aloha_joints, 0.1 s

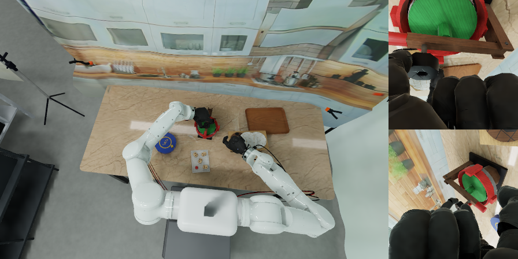R joints -97 -25 67 -126 -96 -12 -1, 399 -141 220, 51 8 -86, -54 -75 -39, 45, tips -38 -108 189, -18 -169 205, -24 -119 108, -11 -113 98, 0 -120 88. L joints 34 -61 -29 -69 44 -45 -18, 503 13 188, -24 -19 -95, 63 -78 -1, 35, tips -47 129 202, -37 168 196, -32 128 106, -16 126 95, -5 130 83. Camera -38 54 1332, 40 2 -92, 9 -100 1
[0.599, -1.062, -0.499, -1.211, 0.776, -0.788, -0.307, 0.38, -0.047, 0.129, 0.202, -0.037, 0.168, 0.196, -0.032, 0.128, 0.106, -0.016, 0.126, 0.095, -0.005, 0.130, 0.083, -1.688, -0.440, 1.165, -2.205, -1.670, -0.201, -0.022, 0.48, -0.038, -0.108, 0.189, -0.018, -0.169, 0.205, -0.024, -0.119, 0.108, -0.011, -0.113, 0.098, 0.000, -0.120, 0.088]

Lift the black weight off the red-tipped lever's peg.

[0.584, -1.052, -0.497, -1.229, 0.748, -0.783, -0.326, 0.25, -0.047, 0.129, 0.202, -0.037, 0.169, 0.196, -0.032, 0.128, 0.106, -0.016, 0.126, 0.095, -0.005, 0.130, 0.083, -1.680, -0.435, 1.161, -2.203, -1.686, -0.211, -0.034, 0.48, -0.038, -0.108, 0.189, -0.018, -0.169, 0.205, -0.024, -0.119, 0.108, -0.011, -0.113, 0.098, 0.000, -0.120, 0.088]
